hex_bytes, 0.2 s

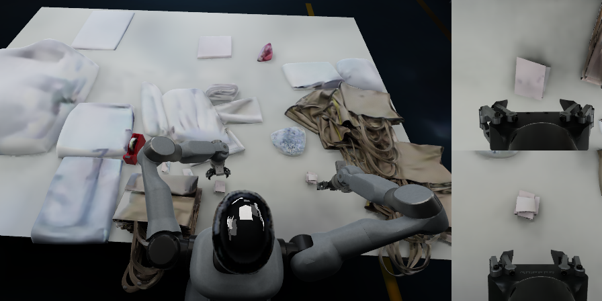R 543 1201 549, 2 97 25, 100 -1 -3, 68. L -22 1295 652, 0 100 0, -99 0 -14, 93. Camera 1343, 1 84 55, 100 -2 0

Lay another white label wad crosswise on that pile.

80080080080080080052B77A82C7EB7F680077E143
